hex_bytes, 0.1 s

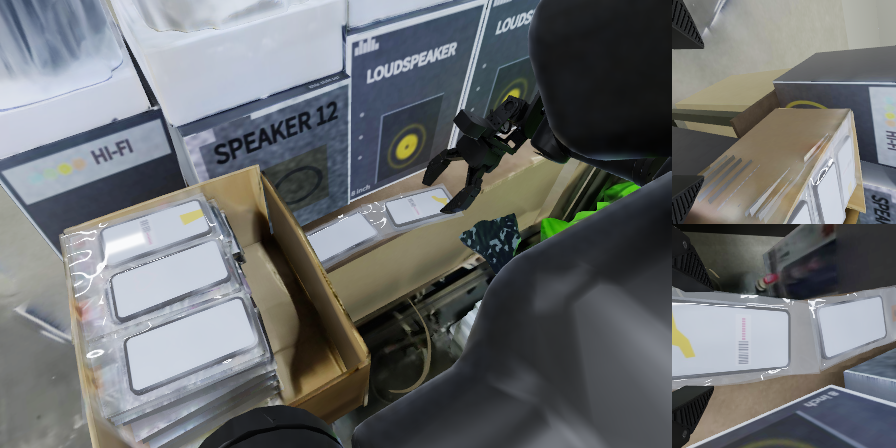R 207 740 659, -55 81 -18, -31 0 95, 87. L -418 525 49, 2 57 82, 100 -4 1, 108. Camera 778, -2 78 62, 100 2 0

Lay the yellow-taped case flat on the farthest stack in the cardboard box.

7EF80480D800800800310800800800800800800000
